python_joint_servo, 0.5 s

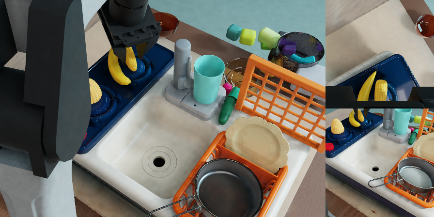R joints 21 106 94 -60 -15 -38, 352 155 82, 17 35 -92, 88 -48 -2, 29. Camera 17 -154 552, 48 34 -81, 58 -81 0
arm.servo_j([0.368, 1.848, 1.636, -1.056, -0.263, -0.656])
arm.gripper.move(0.029)

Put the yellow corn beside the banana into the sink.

arm.servo_j([0.366, 1.851, 1.624, -1.042, -0.262, -0.641])
arm.gripper.move(0.000)
